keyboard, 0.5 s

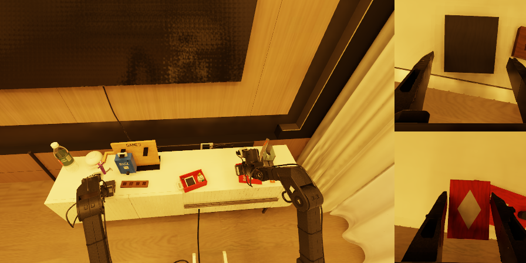R 244 838 574, -10 74 67, 97 -6 21, 42. L -465 922 484, -16 74 66, 97 0 23, 75. Camera 965, 1 71 71, 100 -1 0

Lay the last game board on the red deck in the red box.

R> a124 f13 s10 i2 q5 x15 L> d3 r8 s8 k2 l1 z2
